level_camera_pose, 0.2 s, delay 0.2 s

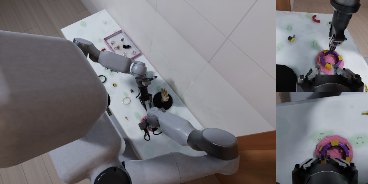R 87 1074 171, -2 100 -1, -46 0 89, 9. L 72 1016 278, 22 67 -71, -89 -16 -43, 27. Camera 1105, 0 93 38, 100 0 0
R522769293498600499454500589009 L518754320522567429411484457027

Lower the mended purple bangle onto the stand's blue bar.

R523758294499600502453498588000 L518752322532558425420474446028
